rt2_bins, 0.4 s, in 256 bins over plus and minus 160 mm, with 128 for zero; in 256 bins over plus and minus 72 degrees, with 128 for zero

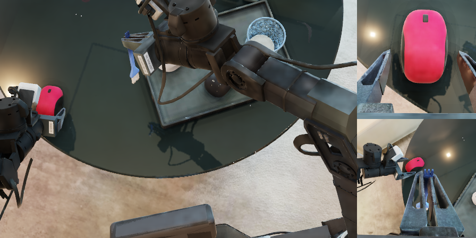R 422 18 342, 47 71 -52, 62 -69 -38, 6. L 425 255 30, 61 -21 -76, -33 -95 0, 77. Camera 100 -3 1081, 22 -4 -97, -20 -98 0

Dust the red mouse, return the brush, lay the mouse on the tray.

0 130 135 123 128 128 128 255 128 128 125 128 128 128 58
